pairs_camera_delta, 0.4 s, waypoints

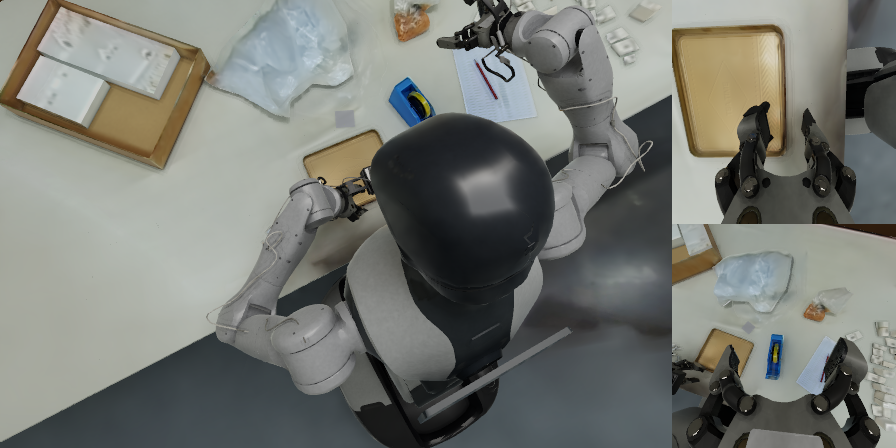R 263 -438 912, -56 -45 69, 71 -69 14, 121. L 66 -59 1153, 50 -6 86, 40 90 -17, 41. Camera 1200, 0 -18 -98

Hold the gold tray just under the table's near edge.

L: position x=+1 y=-2 z=+4 rotation rx=+0.4 ry=-0.3 rz=-0.1 grip=-1
